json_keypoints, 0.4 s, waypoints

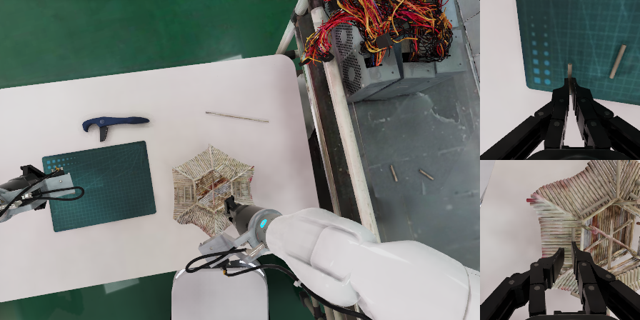R 369 -23 150, -1 24 -97, 84 54 12, 9. L 462 470 31, 23 12 -97, -95 -19 -25, 3. Camera 452 1 865, 7 -7 -100, -1 -100 7
{"right": {"points": [370.4, -52.1, 266.8, 356.8, -31.2, 148.5, 381.3, -15.5, 152.1]}, "left": {"points": [434.8, 455.3, 147.3, 450.9, 467.5, 28.5, 472.8, 471.8, 34.1]}}

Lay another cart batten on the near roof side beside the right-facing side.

{"right": {"points": [379.7, -142.8, 399.2, 355.2, -125.7, 281.2, 393.7, -114.5, 281.7]}, "left": {"points": [420.0, 365.1, 247.9, 425.6, 374.4, 128.0, 445.4, 374.2, 130.5]}}
